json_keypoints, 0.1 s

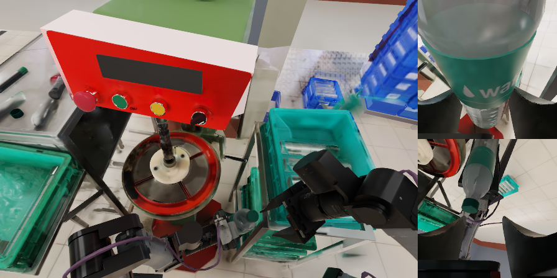R 127 -96 292, 17 35 -92, -81 -48 -34, 56. L 178 -41 94, 40 -91 -9, -90 -37 -21, 61. Camera -48 70 805, 64 -1 -77, 2 -100 3
{"right": {"points": [105.9, -138.4, 402.3, 157.6, -78.0, 304.7, 96.0, -114.6, 279.1]}, "left": {"points": [130.2, 68.6, 104.5, 141.3, -56.1, 85.6, 214.4, -26.0, 102.7]}}

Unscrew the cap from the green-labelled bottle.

{"right": {"points": [121.9, -106.4, 405.2, 170.7, -53.7, 301.7, 110.3, -95.6, 280.3]}, "left": {"points": [128.8, 68.0, 94.8, 156.8, -48.8, 75.2, 193.8, -34.3, 83.8]}}
